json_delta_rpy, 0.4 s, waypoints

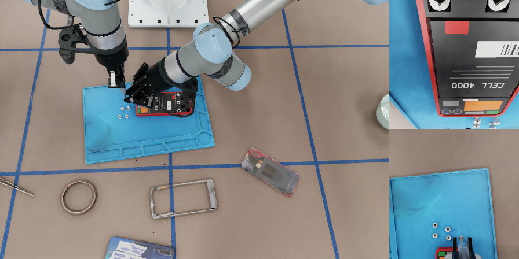R 395 -132 110, 0 0 -100, -100 0 0, 15. L 394 -120 35, 0 -72 -70, 100 0 0, 22. Camera 847 -4 805, -41 7 -91, 6 100 5

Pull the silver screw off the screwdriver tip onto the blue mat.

{"right": {"rotation": {"roll": 0.0, "pitch": 0.1, "yaw": 0.0}, "grip": 0.00}, "left": {"position": {"x": -0.1, "y": -5.1, "z": 0.0}}}
